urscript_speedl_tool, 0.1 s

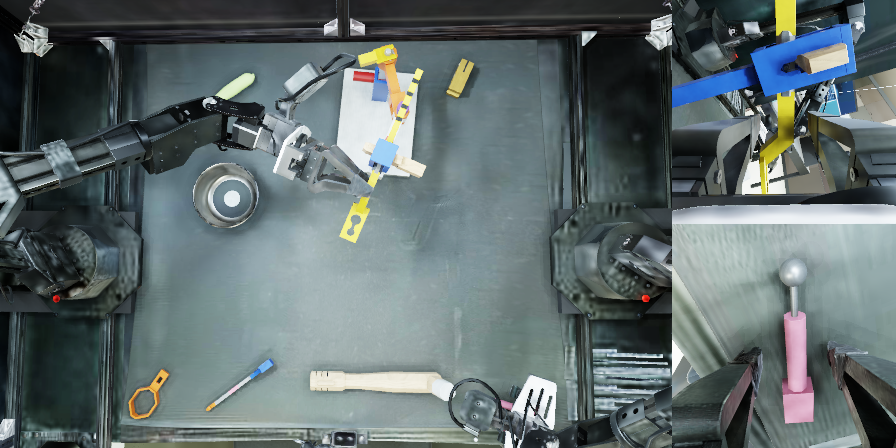R 285 841 -258, 0 100 -1, 33 1 95, 39. L 23 595 96, 92 1 -39, -12 -94 -32, 35. Camera 855, -2 100 8, 100 2 0

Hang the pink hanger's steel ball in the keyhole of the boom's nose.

speedl(in_tool([0.000, 0.000, 0.000, 0.00, 0.00, 0.00]), a=5) # right
rq_move(93) # right
speedl(in_tool([0.000, 0.000, 0.000, 0.00, 0.00, 0.00]), a=5) # left
rq_move(109) # left
